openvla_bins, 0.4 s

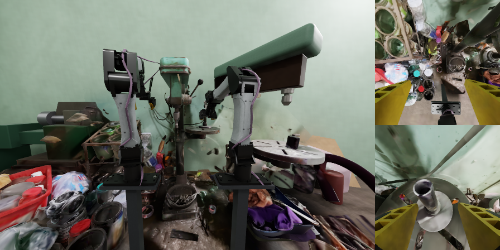R 155 -50 877, -4 47 88, 100 -1 5, 72. L -273 -105 683, -2 83 56, 100 1 3, 94. Camera 655, 0 -99 -12

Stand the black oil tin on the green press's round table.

146 123 103 126 130 129 194 128 128 128 128 128 128 255
